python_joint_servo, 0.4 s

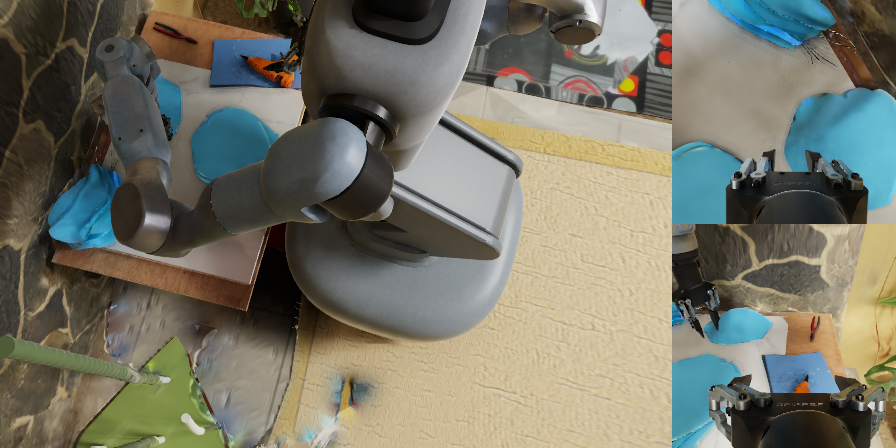R joints -111 80 30 123 7 -14 -2, 300 -199 467, 81 13 -57, 14 -99 -3, 103. L joints 7 -74 47 -69 -150 -22 -76, 479 32 381, 1 0 -100, 87 -49 1, 39. Camera -81 477 1690, 9 -26 -96, -95 -31 0
right.servo_j([-1.941, 1.391, 0.522, 2.143, 0.129, -0.251, -0.034])
right.gripper.move(0.103)
left.servo_j([0.121, -1.287, 0.818, -1.197, -2.618, -0.391, -1.329])
left.gripper.move(0.039)

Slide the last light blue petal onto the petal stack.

left.servo_j([0.133, -1.299, 0.822, -1.164, -2.617, -0.374, -1.306])
left.gripper.move(0.040)
